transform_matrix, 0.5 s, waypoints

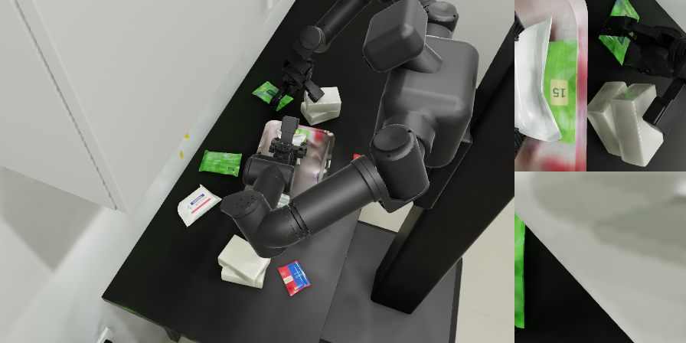R 433 -346 -8, 26 -11 -96, 37 93 0, 102. L 307 -97 87, 13 -83 -55, -99 -15 0, 69. Camera 59 803 1167, 23 -55 -80, -92 -39 1
right matrix: -0.893 0.371 0.256 0.433 0.355 0.929 -0.107 -0.346 -0.278 -0.005 -0.961 -0.008; gripper: 0.102
left matrix: 0.081 -0.989 0.127 0.307 -0.544 -0.150 -0.826 -0.097 0.835 -0.002 -0.550 0.087; gripper: 0.069

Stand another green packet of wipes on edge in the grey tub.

right matrix: -0.892 0.372 0.258 0.434 0.356 0.928 -0.107 -0.346 -0.280 -0.003 -0.960 -0.003; gripper: 0.087
left matrix: 0.082 -0.989 0.124 0.306 -0.543 -0.149 -0.826 -0.097 0.836 0.000 -0.549 0.086; gripper: 0.047
